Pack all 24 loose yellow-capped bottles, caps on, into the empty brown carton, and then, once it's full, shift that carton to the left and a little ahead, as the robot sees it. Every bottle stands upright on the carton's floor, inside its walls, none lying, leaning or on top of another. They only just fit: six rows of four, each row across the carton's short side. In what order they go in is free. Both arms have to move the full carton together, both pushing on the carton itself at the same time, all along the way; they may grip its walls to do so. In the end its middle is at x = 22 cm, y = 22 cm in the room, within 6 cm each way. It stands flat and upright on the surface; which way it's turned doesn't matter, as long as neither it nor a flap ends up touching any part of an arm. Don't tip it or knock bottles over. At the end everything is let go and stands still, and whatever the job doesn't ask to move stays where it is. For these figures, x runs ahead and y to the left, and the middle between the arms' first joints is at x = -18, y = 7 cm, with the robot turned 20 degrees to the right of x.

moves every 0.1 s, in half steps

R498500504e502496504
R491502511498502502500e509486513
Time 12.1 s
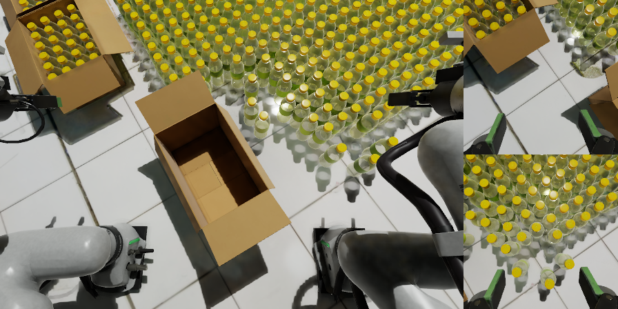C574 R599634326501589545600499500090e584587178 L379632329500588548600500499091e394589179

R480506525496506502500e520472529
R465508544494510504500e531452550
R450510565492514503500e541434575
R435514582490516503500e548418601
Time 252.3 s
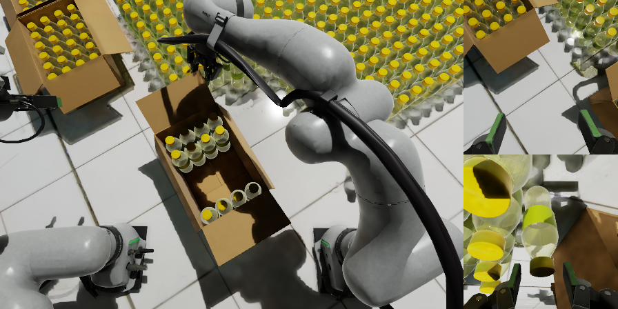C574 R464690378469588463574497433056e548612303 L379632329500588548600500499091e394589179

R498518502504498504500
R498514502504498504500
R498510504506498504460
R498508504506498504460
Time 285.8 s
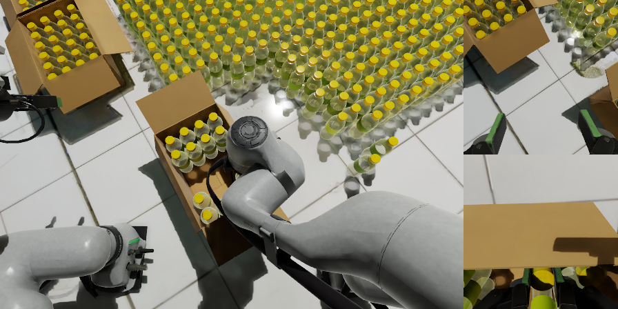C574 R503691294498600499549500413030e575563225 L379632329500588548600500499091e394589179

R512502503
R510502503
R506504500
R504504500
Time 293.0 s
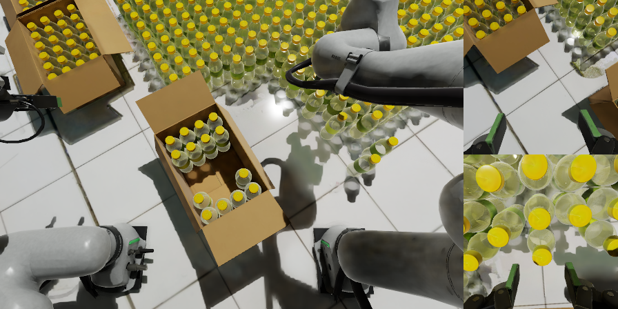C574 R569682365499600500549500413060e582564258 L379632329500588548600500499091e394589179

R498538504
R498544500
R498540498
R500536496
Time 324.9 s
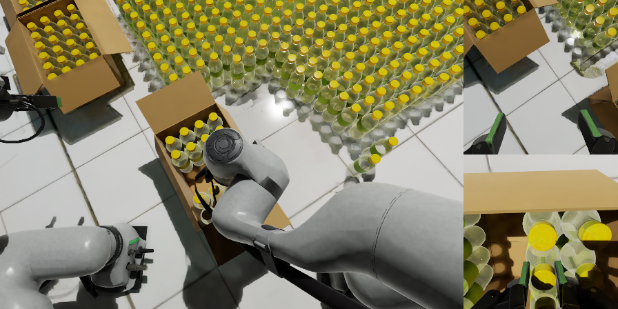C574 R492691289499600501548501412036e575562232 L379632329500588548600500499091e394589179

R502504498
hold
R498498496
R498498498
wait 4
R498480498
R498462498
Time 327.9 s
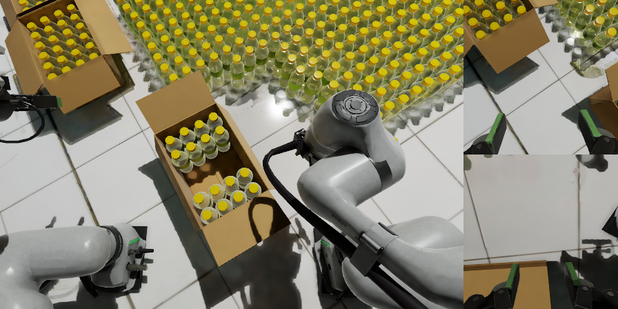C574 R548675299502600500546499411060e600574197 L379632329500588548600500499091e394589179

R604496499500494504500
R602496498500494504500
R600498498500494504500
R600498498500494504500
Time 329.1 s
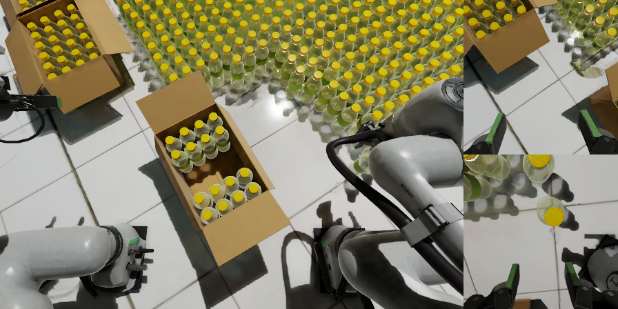C574 R591676303502600500546499411060e594579187 L379632329500588548600500499091e394589179

R552514505500494504500
R552516507500494504500
R540514509500494504500
R536514508500494504500
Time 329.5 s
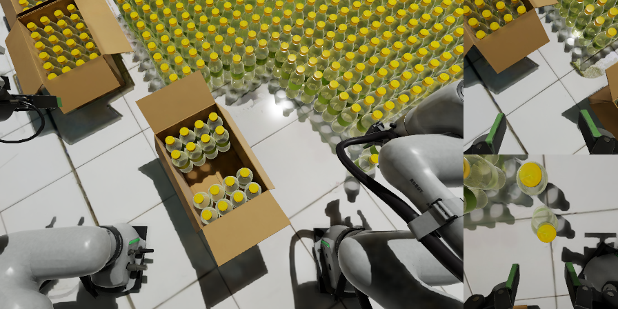C574 R598677303502600500546499411060e592578188 L379632329500588548600500499091e394589179

R531512510500494504500
R531512510500494504500
R526510508500494504500
R522510507500494504500
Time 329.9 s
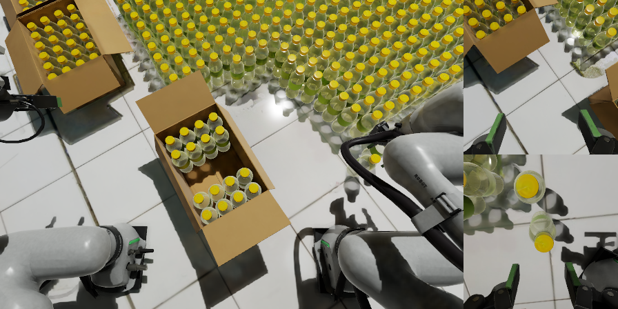C574 R601679304502600500546499411060e592577190 L379632329500588548600500499091e394589179

R520512507500494504500
R522512507500494504500
R522514507500494504500e513490515
R520512507502494504500e513492513
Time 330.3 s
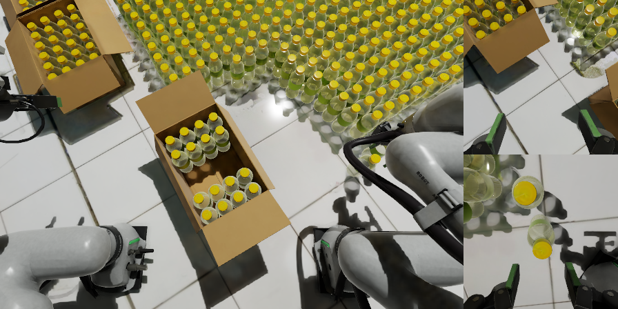C574 R604680304502600499546499411060e592576192 L379632329500588548600500499091e394589179

R514510507502494504500
R506506506502494504500
R502504506502494504500
R502502504500492504500
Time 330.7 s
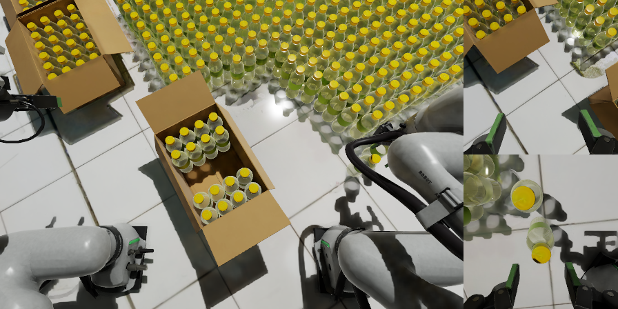C574 R605681305501600500546499411060e592575192 L379632329500588548600500499091e394589179

R502502504500492504500
R502502504500494502500
R500502504
R498500504
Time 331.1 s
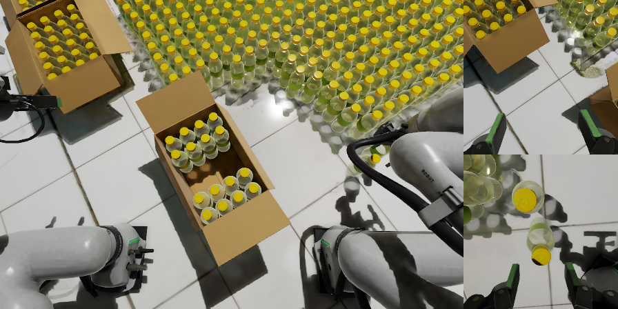C574 R606681305500600500548500412060e593575193 L379632329500588548600500499091e394589179

R496500502
R496500502
hold
hold
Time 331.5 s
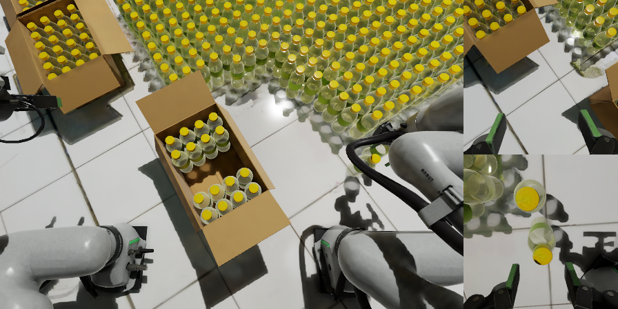C574 R605681305500600500549500413060e593575194 L379632329500588548600500499091e394589179

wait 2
R502514500
R504528502
R504538502
R500546498
R498544496
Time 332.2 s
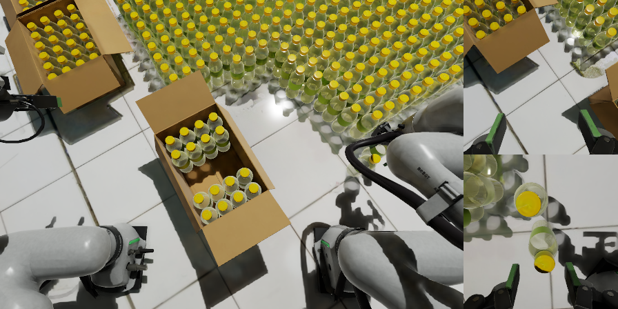C574 R606685306500600500549500413060e594573197 L379632329500588548600500499091e394589179

R496540494
R496536494
R496534494
R497530492
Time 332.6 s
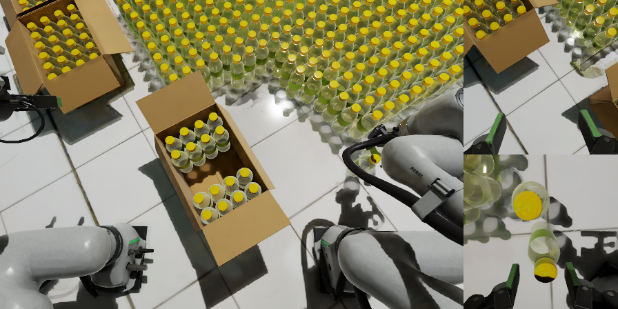C574 R606690306500600500549499413060e594571201 L379632329500588548600500499091e394589179

R497526492
R497520492
R499514492e508504495
R499510492502502500460e508506493
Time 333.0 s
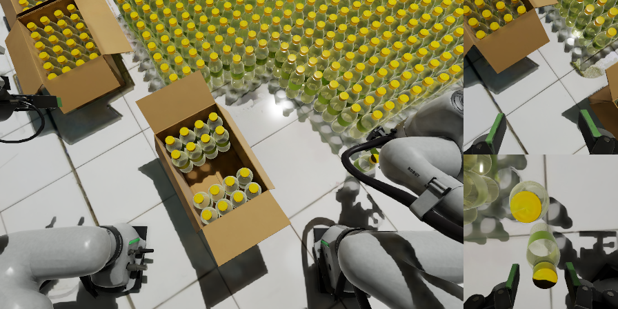C574 R606692306501600499550499413059e594570202 L379632329500588548600500499091e394589179

R496506494502504502460
R492506496502504502460
R490504495502504500460
R492504496502504500461
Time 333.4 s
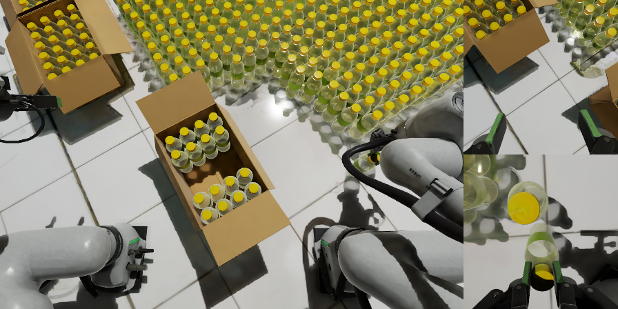C574 R606692306500600499549499413030e595570202 L379632329500588548600500499091e394589179

R492502496502502500470
R492502496502502500470
R494502496500500500470
R494502496
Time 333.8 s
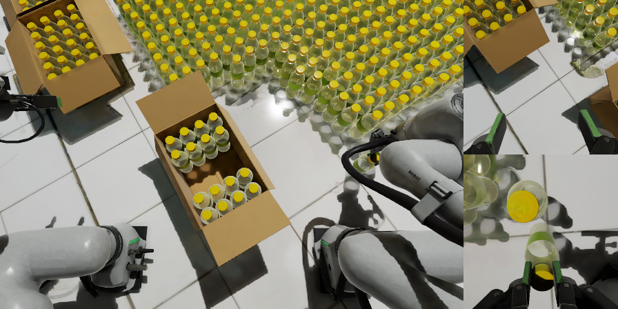C574 R606692306500600500548500412030e595570201 L379632329500588548600500499091e394589179

R496502498
R496502498
R498502498
R494484498
R492466496
R470442494
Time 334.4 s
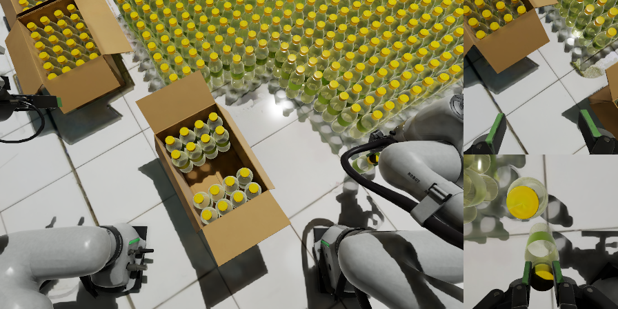C574 R605692305500600500548500412030e595572199 L379632329500588548600500499091e394589179

R452416497
R420394499
R398378502
R382372501
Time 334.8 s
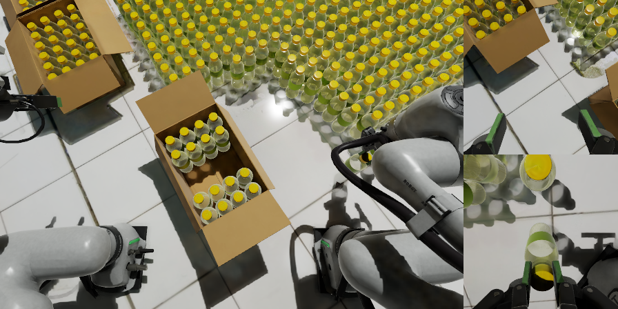C574 R593682304501600500548499412030e597576192 L379632329500588548600500499091e394589179

R374370500
R372372498
R370372498
R370374498
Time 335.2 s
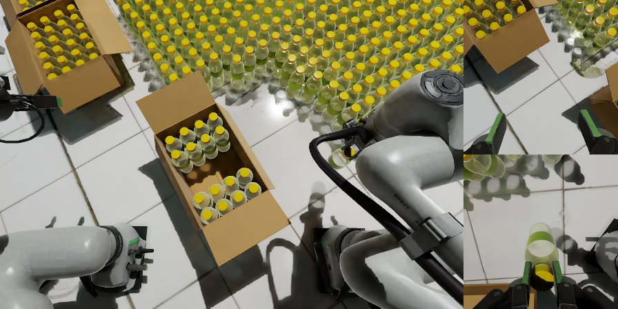C574 R574667304501600502548501412030e602580188 L379632329500588548600500499091e394589179

R368374498
R366374496
R362376497
R360378497492498501490
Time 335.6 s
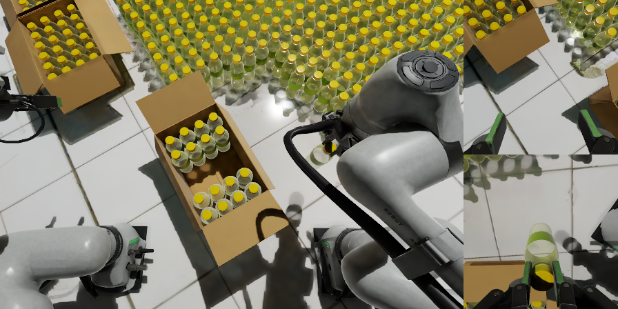C574 R556653303500600504548503412030e604579191 L379632329500588548600500499091e394589179

R356380499492498499490
R394408501490498499490
R390410501490498499490
R384406501490498501490
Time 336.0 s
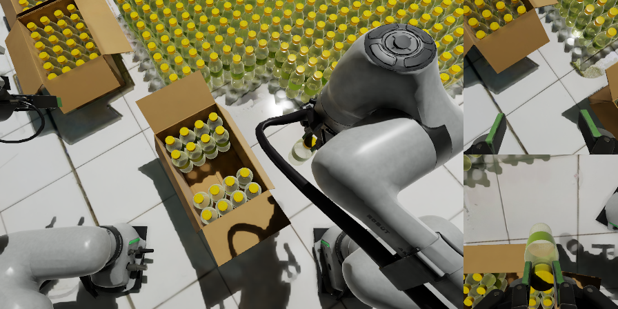C574 R541641303500600504547504412030e602574197 L379632329500588548600500499091e394589179

R378406498490498501490
R378412496490496499490
R382428495490496499490
R384440495488496499490
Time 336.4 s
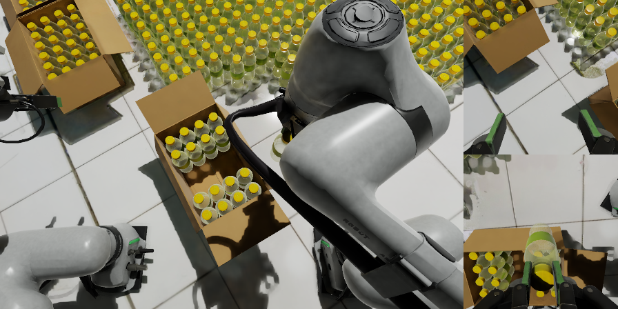C574 R526631303500600505547504412030e597570203 L379632329500588548600500499091e394589179

R384454495488496501490
R382464495488496501490
R380472494490496501490
R378476494490496501490
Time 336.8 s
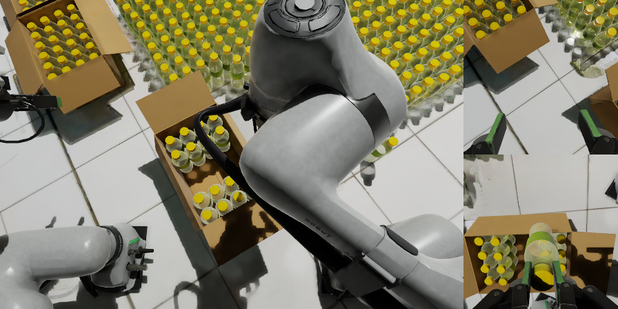C574 R513629302501600504547503412030e592566210 L379632329500588548600500499091e394589179

R376480494490496501490
R374484496492496503490
R372490498492496503490
R370496500492496503490
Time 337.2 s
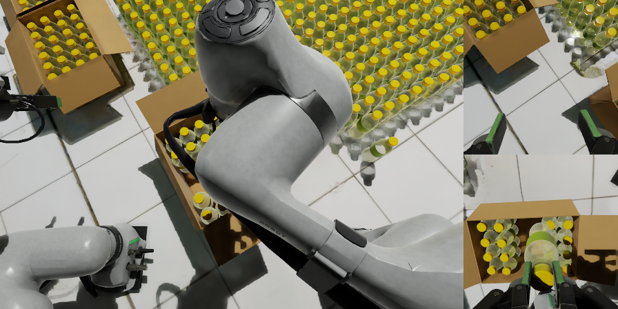C574 R499629301502600503546502411030e587564218 L379632329500588548600500499091e394589179

R372502500492496503490
R374506502492496503490
R376508502494496504490
R377510504494496502490
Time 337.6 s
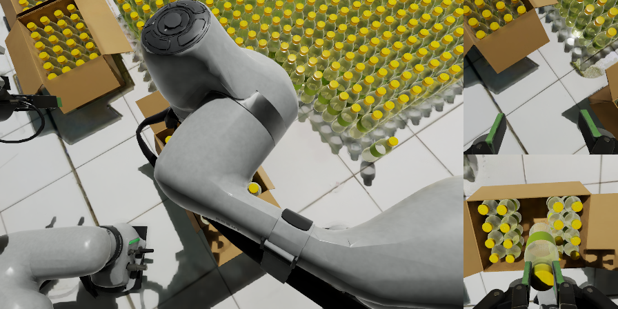C574 R484633300501600502546501411030e580562227 L379632329500588548600500499091e394589179

R379510504494496502490
R379510504494496502490
R405504506494496504490
R411502506494496504490
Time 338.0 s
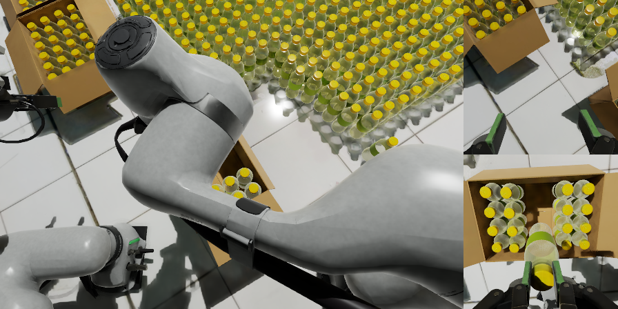C574 R472636300501600502546501411030e573562236 L379632329500588548600500499091e394589179

R419500507496496504490
R422498505496496504490
R434496502496496504490
R440496502496496502490
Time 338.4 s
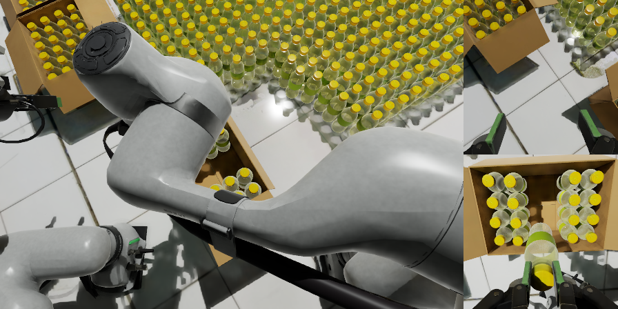C574 R465638300501600502547501411030e569563242 L379632329500588548600500499091e394589179

R446496503496496502490
R448494503496496502490
R456492503494496504490
R460494503494496504490
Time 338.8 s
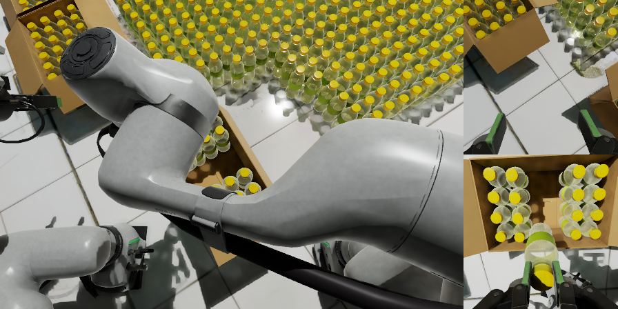C574 R461640300502600502547501412030e567564245 L379632329500588548600500499091e394589179

R462496504496496504490
R462498504496496504490
R462500502496496504490
R464498502496498504490
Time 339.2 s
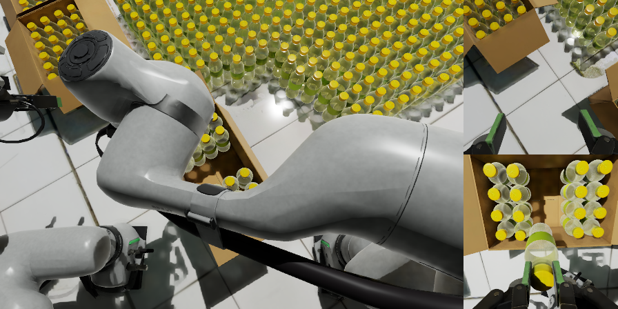C574 R459641300501600502547501412030e566564247 L379632329500588548600500499091e394589179

R468494502
R472490502
R474488502496496504490
R476486502496496502490
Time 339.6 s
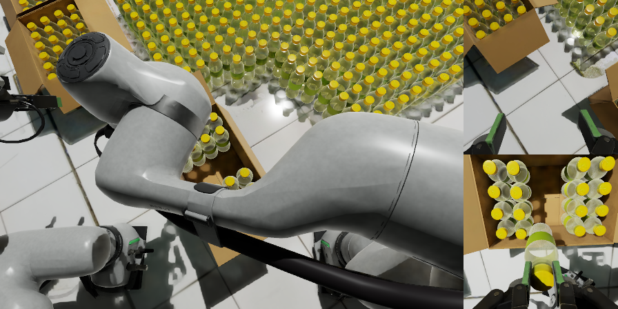C574 R457642300501600502547501412030e565564248 L379632329500588548600500499091e394589179

R480488503
R488492501
R498496500
R504498498
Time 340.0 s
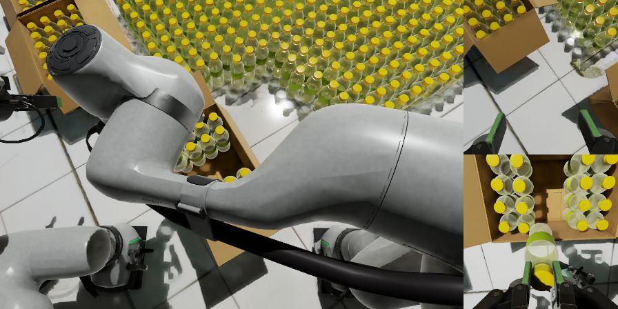C574 R454641300499600500547500412030e563565250 L379632329500588548600500499091e394589179

R508498499
R508498499
R506498498
R504500498
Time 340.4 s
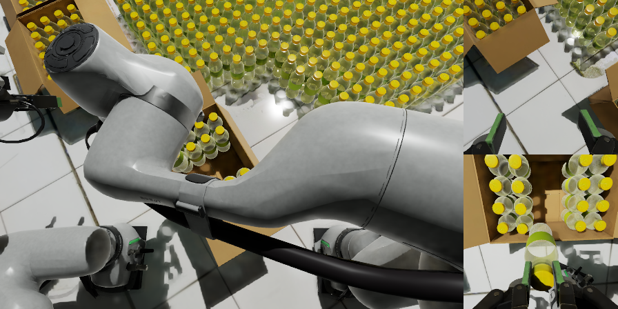C574 R455640300500600500548499412030e563565250 L379632329500588548600500499091e394589179

R504500500
R504500500
R504500500
R504500500
R504500500
R504500500
R504500500
R504500500
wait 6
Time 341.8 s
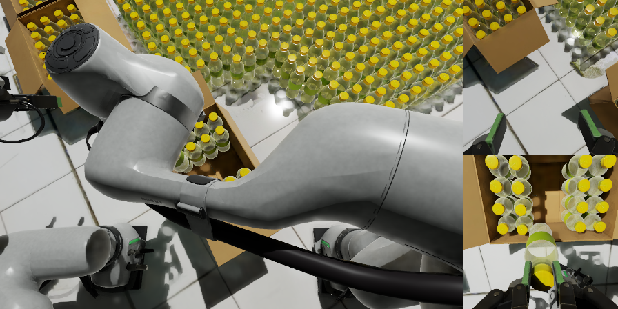C574 R455640300501600500548500412030e563565250 L379632329500588548600500499091e394589179

hold
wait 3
R500512502
R504526504
R502546504
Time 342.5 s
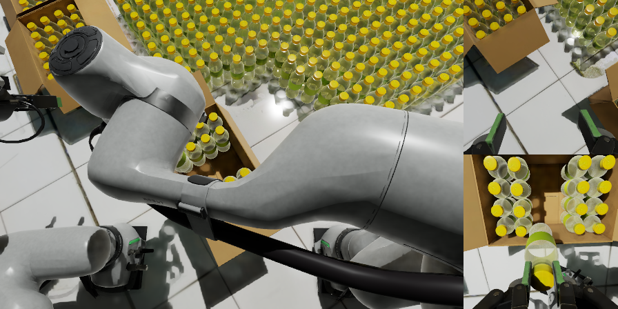C574 R456642300502600500548499412030e564565250 L379632329500588548600500499091e394589179

R498562504
R492580501
R488590499
R484600499
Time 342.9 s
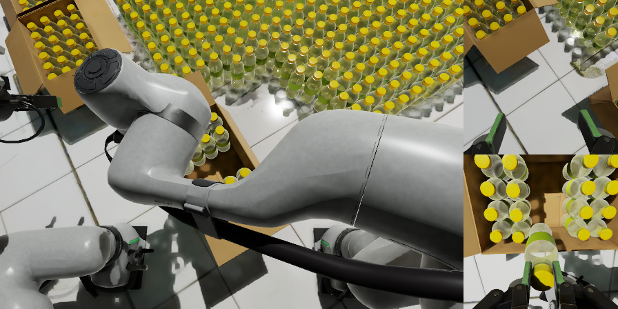C574 R457653300501600500548499412030e563565251 L379632329500588548600500499091e394589179

R482604499
R480604499
R480604499
R480604497
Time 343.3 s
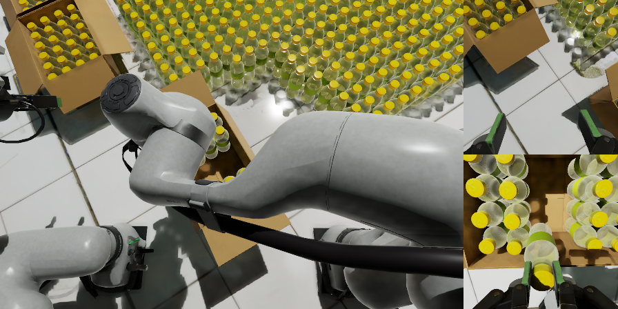C574 R457667300501600499550499413030e561567254 L379632329500588548600500499091e394589179

R480602497
R480576495
R480568495
R480560497
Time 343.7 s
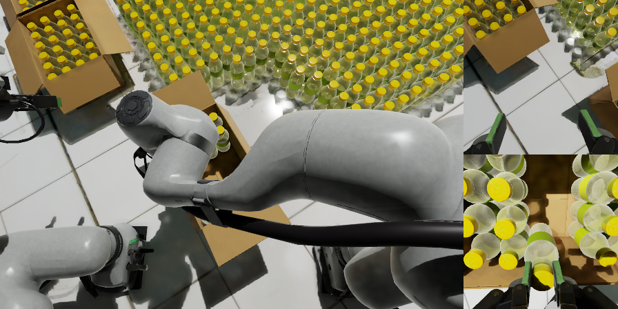C574 R457678300501600499550499413030e559568258 L379632329500588548600500499091e394589179

R482554497
R482552499
R484548499
R482544499
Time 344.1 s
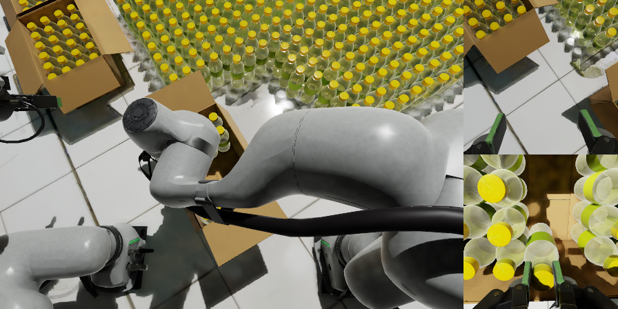C574 R457685300501600499550498413030e557570260 L379632329500588548600500499091e394589179

R482536499
R482532499
R482530499
R484530499502504502490
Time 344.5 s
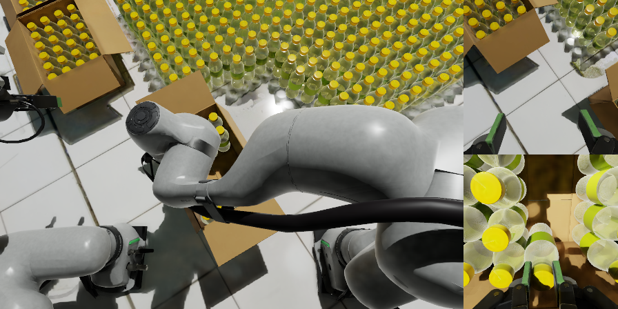C574 R456688300501600499550498413030e556570261 L379632329500588548600500499091e394589179

R484530499
R484530499502504502490
R484524499
R482518499504504500490
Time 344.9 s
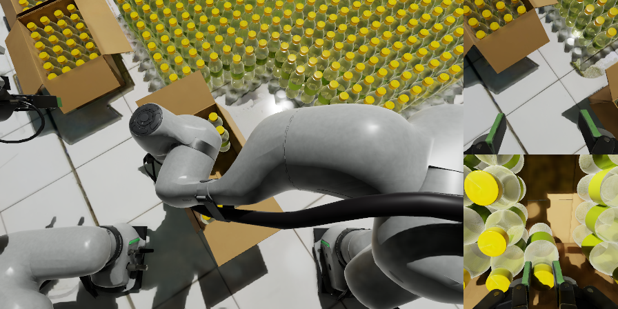C574 R457690300501600498550498413030e556571262 L379632329500588548600500499091e394589179

R482514499504504500490
R482512499504506500490
R482512499502506502490
R484512499
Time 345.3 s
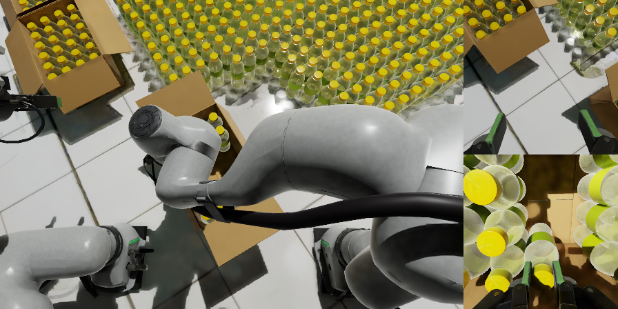C574 R456690300501600499549499413030e555571262 L379632329500588548600500499091e394589179

R484510501
R488508501
R492508501
R492508503
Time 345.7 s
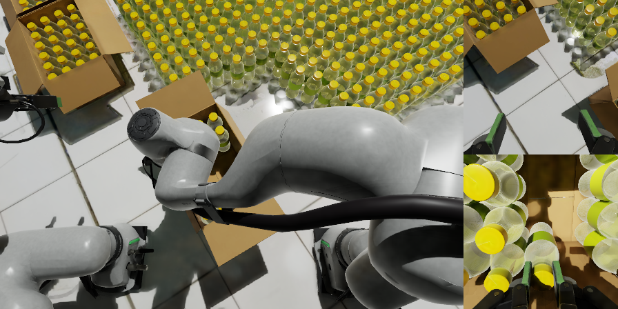C574 R455691299500600500548500412030e555571262 L379632329500588548600500499091e394589179

R494508504
R494508504
R496508504
R498508502
R498508502
R498508502
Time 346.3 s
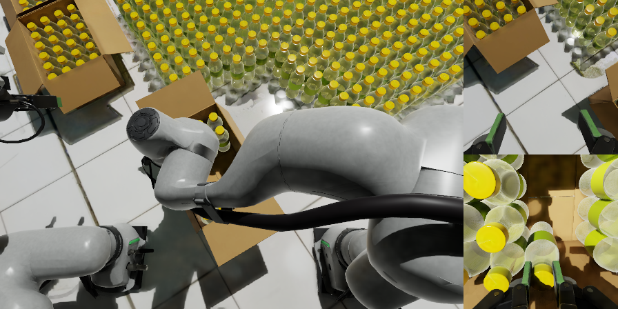C574 R455691300500600500548500412030e554571262 L379632329500588548600500499091e394589179

R498508502500500500514
R498508502500500500508
R498508502500500500508
R502506500
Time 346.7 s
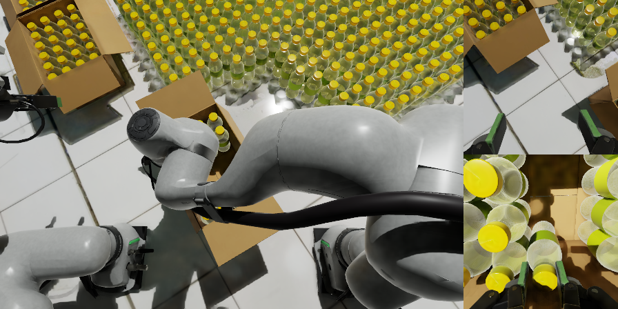C574 R454692300499600500548501412038e554572263 L379632329500588548600500499091e394589179

R504504498
R504500498
R504496498
R504496498
R504496498
R504496498
R504496498
R506478498
R508460501
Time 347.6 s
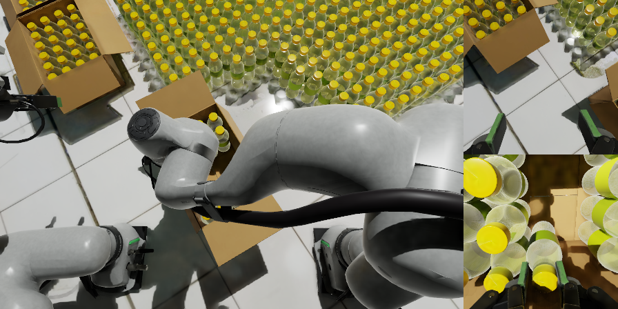C574 R454692300500600500547500412038e554572263 L379632329500588548600500499091e394589179

R512428503
R518398505
R535398516498494500500
R550410527498488500500
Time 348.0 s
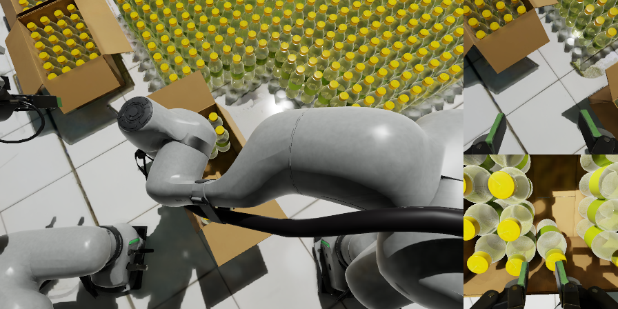C574 R455681303500600501547501412038e557570260 L379632329500588548600500499091e394589179

R572442541496484500500
R583470549496482500500
R591490552496482500516
R595500550496480498516
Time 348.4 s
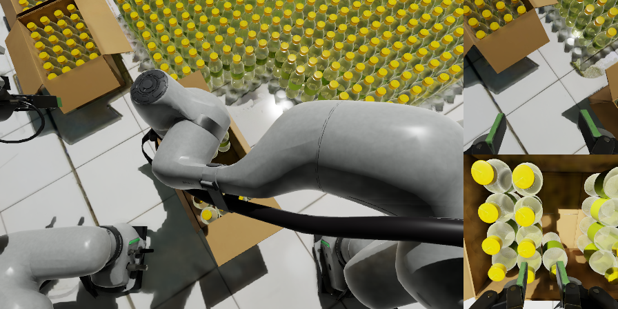C574 R464675312500600502554501416044e562567257 L379632329500588548600500499091e394589179

R595500548496480500514
R593500546496480500505
R591498546496482502500
R589498546498482502500
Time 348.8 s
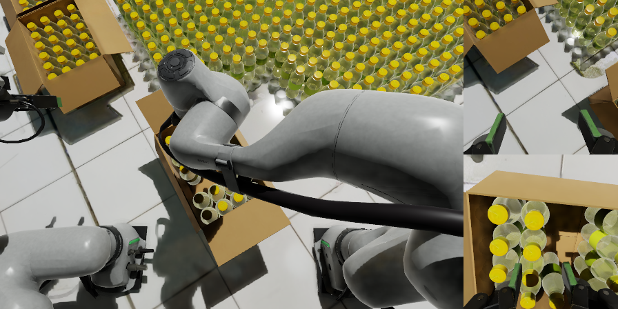C574 R475675322501600501560500420054e565566256 L379632329500588548600500499091e394589179

R587498546498482502500
R587498546498482502500
R585498545498482504500
R585498547498480504500
